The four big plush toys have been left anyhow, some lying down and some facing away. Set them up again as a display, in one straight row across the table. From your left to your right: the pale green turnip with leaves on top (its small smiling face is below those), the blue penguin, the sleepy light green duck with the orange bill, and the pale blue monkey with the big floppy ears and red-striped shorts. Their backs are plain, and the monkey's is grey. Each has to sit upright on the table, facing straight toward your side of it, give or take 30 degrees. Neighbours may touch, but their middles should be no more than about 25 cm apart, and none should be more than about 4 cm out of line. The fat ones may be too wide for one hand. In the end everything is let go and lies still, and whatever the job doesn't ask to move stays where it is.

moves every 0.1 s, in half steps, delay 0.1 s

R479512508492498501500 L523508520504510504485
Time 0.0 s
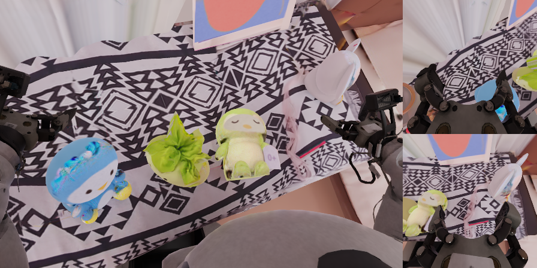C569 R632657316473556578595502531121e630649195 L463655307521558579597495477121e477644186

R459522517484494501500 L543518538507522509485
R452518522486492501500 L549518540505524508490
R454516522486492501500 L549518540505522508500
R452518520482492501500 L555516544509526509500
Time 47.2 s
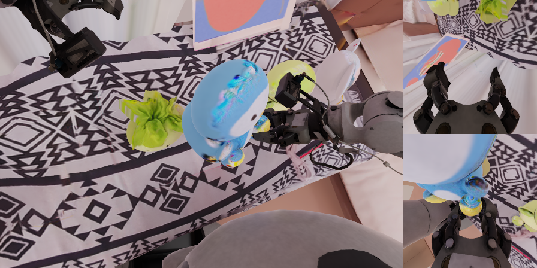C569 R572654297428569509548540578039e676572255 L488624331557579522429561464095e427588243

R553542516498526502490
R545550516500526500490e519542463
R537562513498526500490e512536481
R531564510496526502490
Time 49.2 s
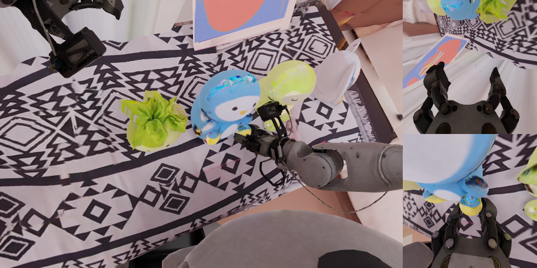C569 R582703307445569547583541537039e667599268 L488624331557579522429561464095e427588243

R496514502500504500490
R496512502
R494512500
R496512502498502500490
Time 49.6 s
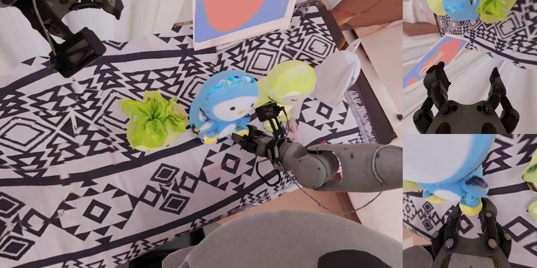C569 R581705308446568549584541536039e666601269 L488624331557579522429561464095e427588243

R498508500
R500504500
R500504498
R500504498
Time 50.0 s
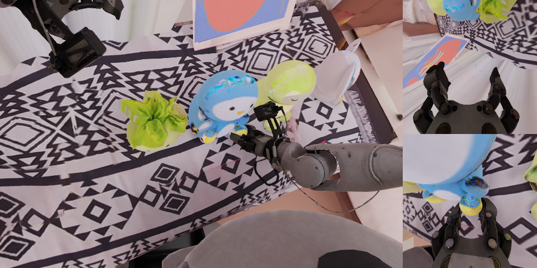C569 R580706308446569549584542535039e665602269 L488624331557579522429561464095e427588243

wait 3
R506494494500500498522
R513486491500500498522
R526464478500500498518
R541446469498502498500
R534444479487508487500
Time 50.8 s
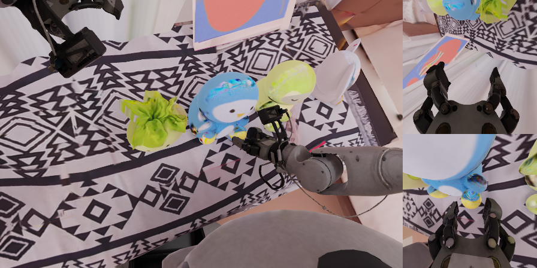C569 R582703305447570548585540535059e668600267 L488624331557579522429561464095e427588243

R522450496480514478500
R509444509484512479500e508472495
R517448513484510475500e502476500
R531450516484512475500
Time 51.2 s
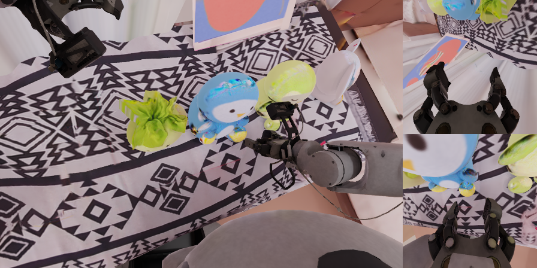C569 R590694301465585540593529522059e673591262 L488624331557579522429561464095e427588243

R538448521488512475500
R548452526490512475500
R552456528494512477500
R546464526497510482500
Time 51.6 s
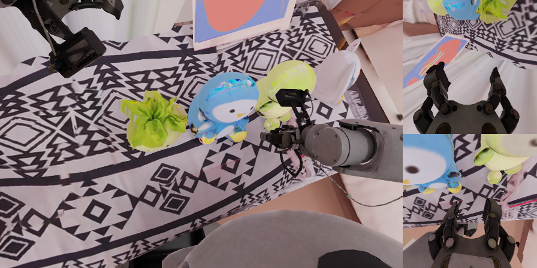C569 R598687303484593532598513511059e673586263 L488624331557579522429561464095e427588243

R548470526497510484500
R558472527497510484500
R564470529499510484500
R540480521501508490500e496468500
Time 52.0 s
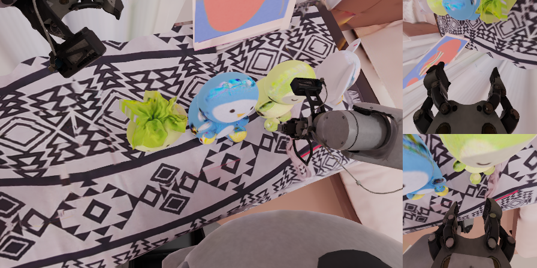C569 R611680308500596529600499503059e673580263 L488624331557579522429561464095e427588243

R540482523503508492500e498470498
R556478526503510488500
R566476533503514486500
R540484521503508492500
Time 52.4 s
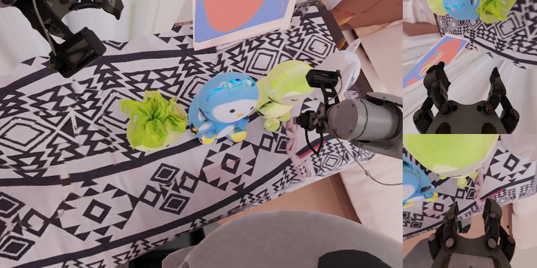C569 R621677312510595529599491495059e673575262 L488624331557579522429561464095e427588243

R540484523504508494500
R554484528505512492500
R567480535507516492500
R542486521504508496500
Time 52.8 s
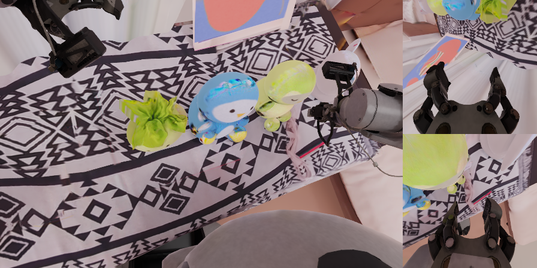C569 R631674317517594530598486488059e673572260 L488624331557579522429561464095e427588243

R538488525508510499500
R549486536510516497500e505492490
R557484541512520497500e503490492
R536488527508512497500
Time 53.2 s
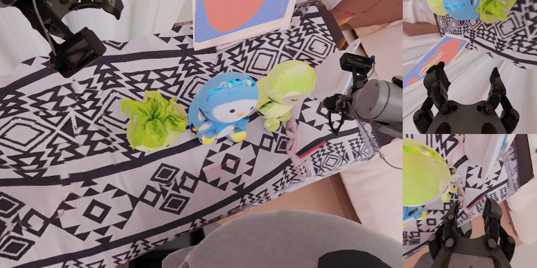C569 R641671323523592533596485477059e675571257 L488624331557579522429561464095e427588243

R524490526510510501500
R522492528512512503500
R522494526512514503500
R519496520508512503500
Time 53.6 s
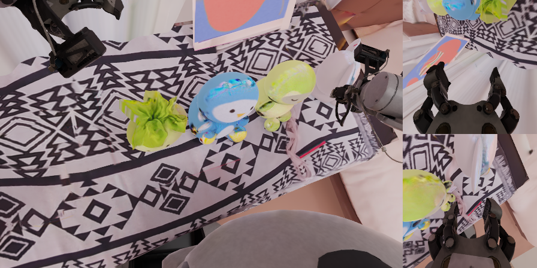C569 R646669329525589538594487468059e675571256 L488624331557579522429561464095e427588243

R515498515506508500500
R509498511504504500500
R503498508504504502500
R501498512506506502500e491484509
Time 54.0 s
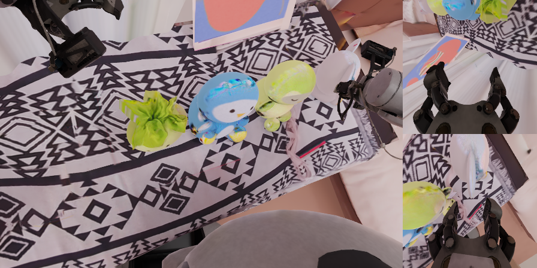C569 R649669332527588540592489463059e675571257 L488624331557579522429561464095e427588243

R503500512508506503500e489480511
R505494514506504498500
R505496512506504500500
R503496512506504502500
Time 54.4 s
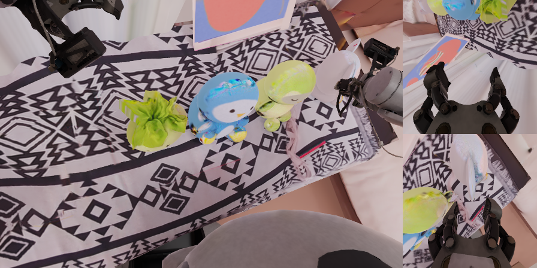C569 R650668334527586543591492458059e674569258 L488624331557579522429561464095e427588243

R502500506e494488506
Re491486507
R502496504
hold
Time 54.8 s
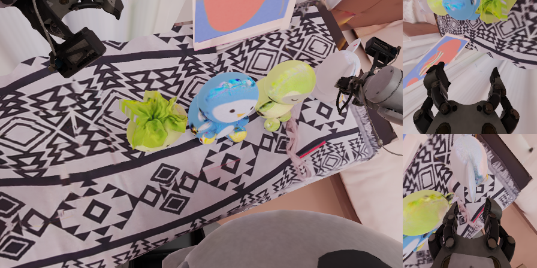C569 R650668335527586543590494457059e673568259 L488624331557579522429561464095e427588243

hold
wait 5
R506518506500500500488
R509532513500500500488
R509534511498500498493
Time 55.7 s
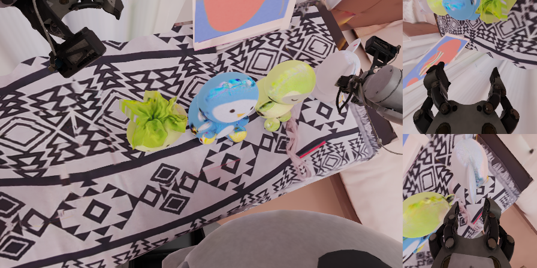C569 R650670337527586544590494457052e672568260 L488624331557579522429561464095e427588243

R505528510e478490528
R503522508e476486528
R508518505
R506514506
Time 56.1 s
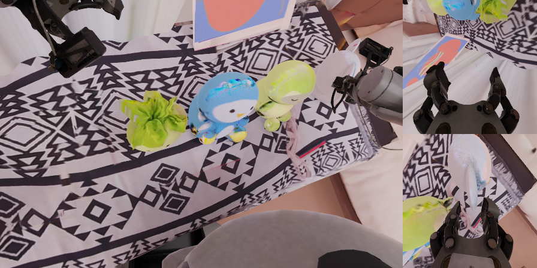C569 R652675339527586544590494457048e669568265 L488624331557579522429561464095e427588243

R504514502
R500508502e483486515
R500508502e480482519
R506506506
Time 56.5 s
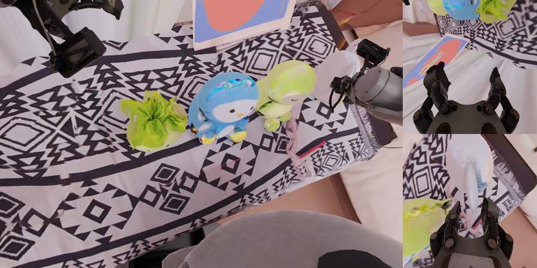C569 R652678339527586544590494457048e667567267 L488624331557579522429561464095e427588243

R506510506
R502510502
R500506498
Re491492507
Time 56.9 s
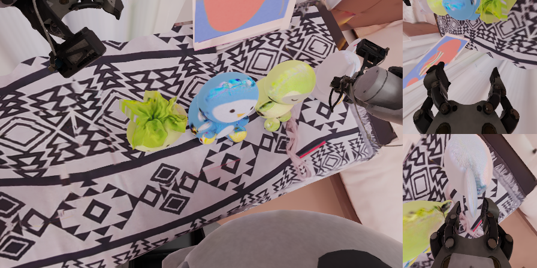C569 R653679340528586544590493457048e665566269 L488624331557579522429561464095e427588243

Re491492507
hold
hold
hold
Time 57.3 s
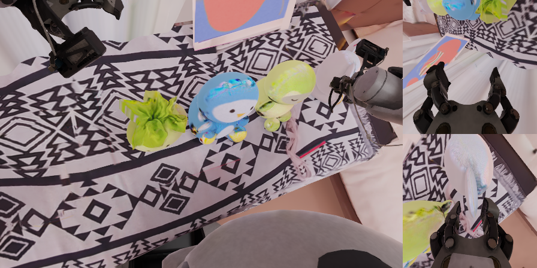C569 R653679340528586544590493457048e665566269 L488624331557579522429561464095e427588243

hold
hold
R498502500500500500460
R500500500500500500460
R500500500500500500465
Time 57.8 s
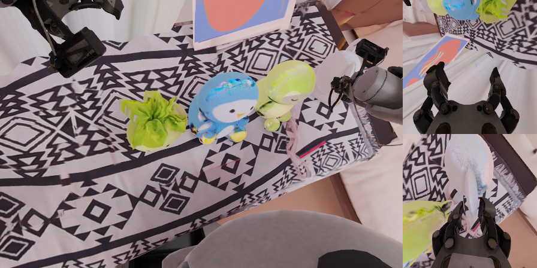C569 R653679340528586544590493457025e664565269 L488624331557579522429561464095e427588243

R500500500500500500484
R500500500500500500486
R500500500500500500487
R500500500500500500487
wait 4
R496490502500508500490
R494480504500516500490
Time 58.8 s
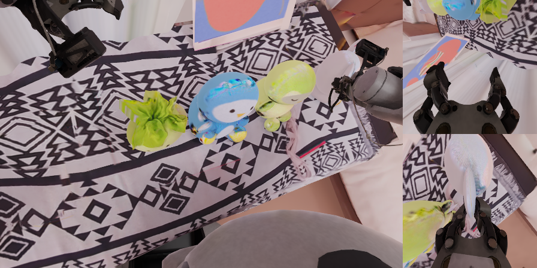C569 R653679340528586544590493457013e664565269 L488624331557579522429561464095e427588243

R485484513502522500490
R483494515502528500490e472502530
R483500517502532500490e461502539
R484496521502532498490
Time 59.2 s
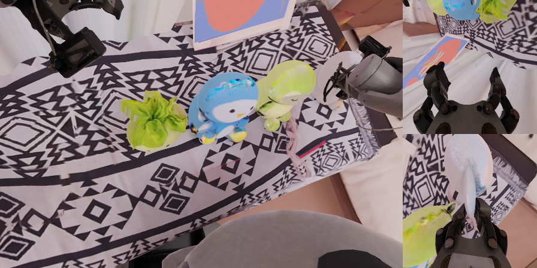C569 R651677341535586537579494439013e661566273 L488624331557579522429561464095e427588243

R484498521500532498490
R484500521500532500490e451504538
R484500523500532500490e441496539
R490496525500532496490
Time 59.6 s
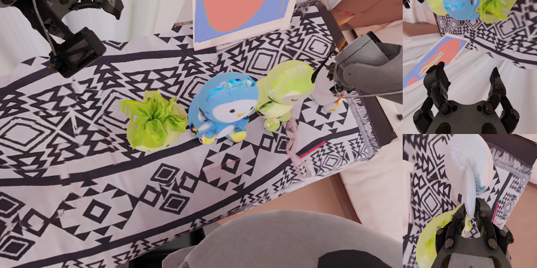C569 R648677344542586528563494422013e654568279 L488624331557579522429561464095e427588243

R494498524500532496490
R492500523502532498490
R494500526502534498490e437508531
R494500526500534500490e431510531
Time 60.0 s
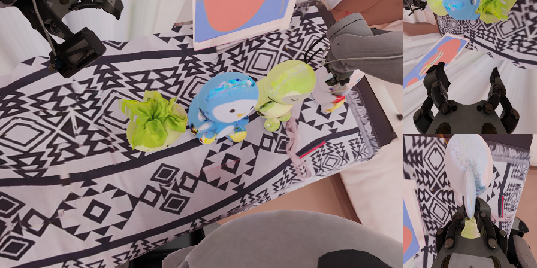C569 R648676347549586516541494409013e644570286 L488624331557579522429561464095e427588243

R500496528500528496490
R502498522500524496490
R501502514500516498490
R503506508500510498490
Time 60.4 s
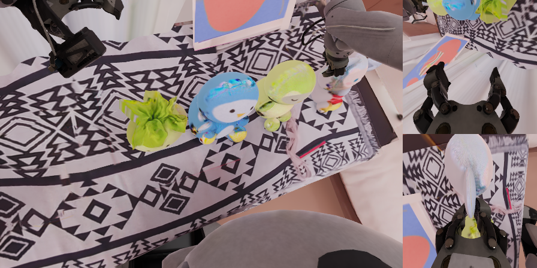C569 R647676352551586504519494402013e633573291 L488624331557579522429561464095e427588243

R504510504500508498490
R504510504500506498490
R502510504498506500490
R502508502498506500490
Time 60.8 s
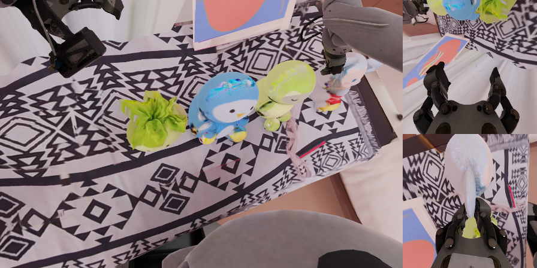C569 R647678353552586501512494401013e631576292 L488624331557579522429561464095e427588243

R502506502
hold
hold
hold
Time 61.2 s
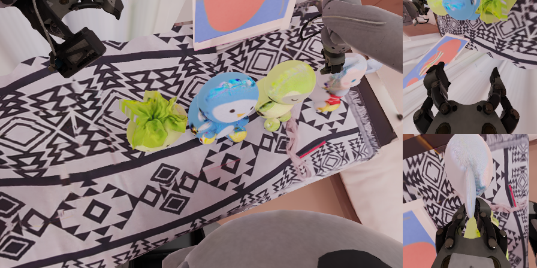C569 R647678354552586499509494401013e629578292 L488624331557579522429561464095e427588243

hold
R498498498500500500540
R494492498500500500540
R480466500500500500540
R467440505502500500521
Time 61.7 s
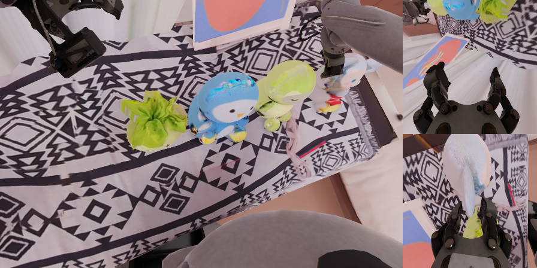C569 R647679353552586499509493401041e629578292 L488624331557579522429561464095e427588243

R463420491502492500507
R466410471500484500500
R482416446500478500500
R495426431502472500500
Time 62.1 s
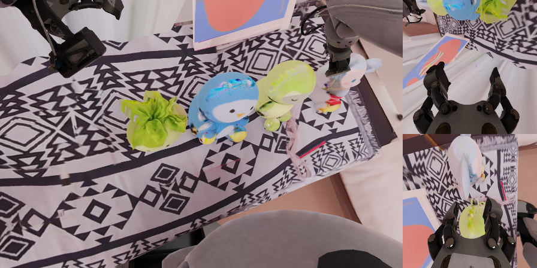C569 R639663348552585503517493402061e631563289 L488624331557579522429561464095e427588243

R503452442500480502500
R503474464500490502500
R504486476502494500500
R503490482502494500500
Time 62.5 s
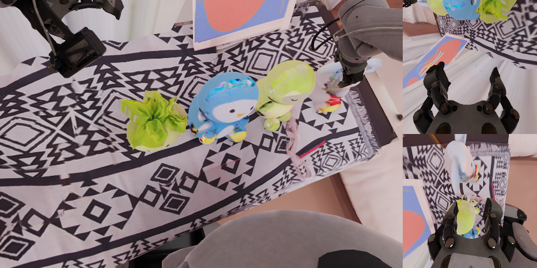C569 R638655339551586510530493405061e639551281 L488624331557579522429561464095e427588243

R503490486
R503492488500498500500e493478489
R503492490500496500500e487476491
R505490492
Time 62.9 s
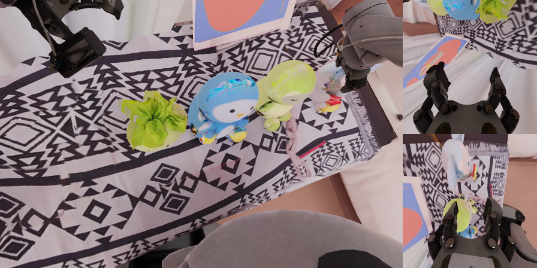C569 R639654336550586511533493406061e640548279 L488624331557579522429561464095e427588243

R503492490502496500500
R501494492
R502496496e490488495
R502496500e488490499
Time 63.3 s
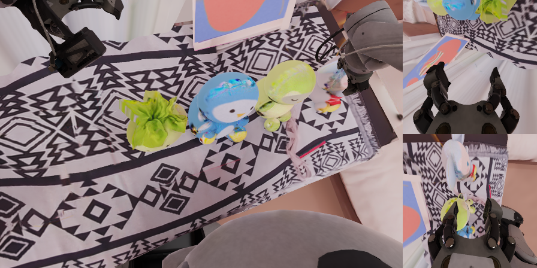C569 R639653334550586513535494406061e639546277 L488624331557579522429561464095e427588243

R502494502
R502496502
hold
hold
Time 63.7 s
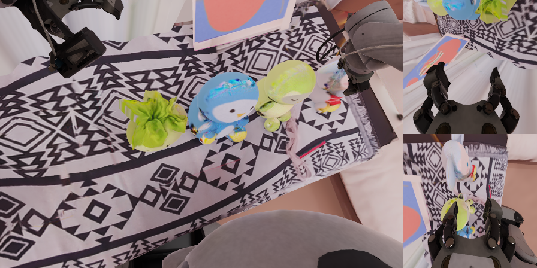C569 R639653334550586513535494406061e638545277 L488624331557579522429561464095e427588243

hold
hold
hold
hold
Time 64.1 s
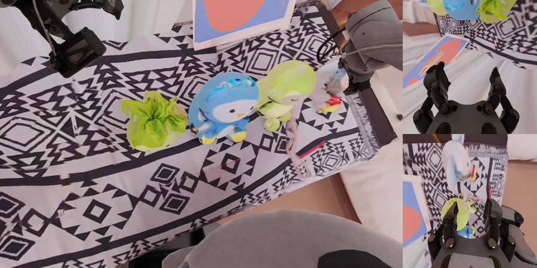C569 R639653334550586513535494406061e638545277 L488624331557579522429561464095e427588243

hold
hold
hold
hold
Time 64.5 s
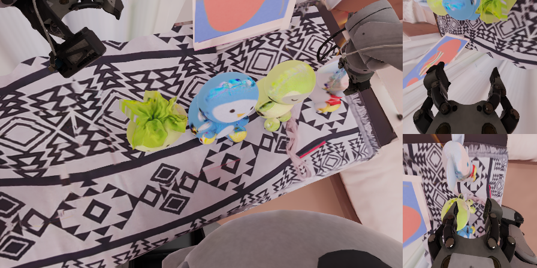C569 R639653334550586513535494406061e638545277 L488624331557579522429561464095e427588243

hold
hold
hold
hold
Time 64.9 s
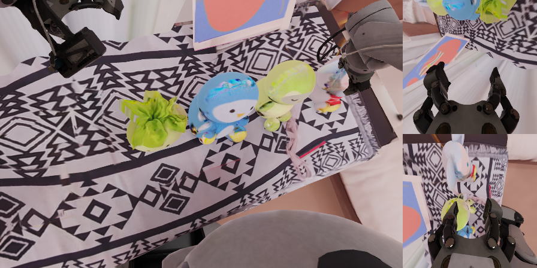C569 R639653334550586513535494406061e638545277 L488624331557579522429561464095e427588243

done
